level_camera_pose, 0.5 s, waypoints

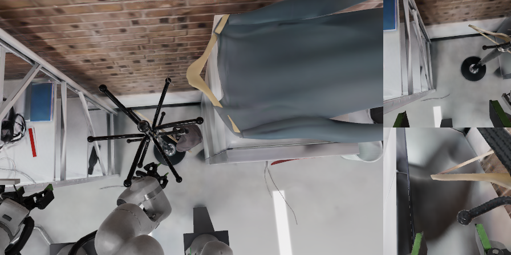R -147 1336 -13, 35 84 41, -61 -12 78, 57. L -500 864 -67, -4 88 48, 100 -1 9, 87. Camera 2419, 0 99 15, 100 0 0
R463834247535584541439488578057 L375716233496588548600499509087

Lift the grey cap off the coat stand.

R471833255538566565420488558057 L375716233496588548600499509088
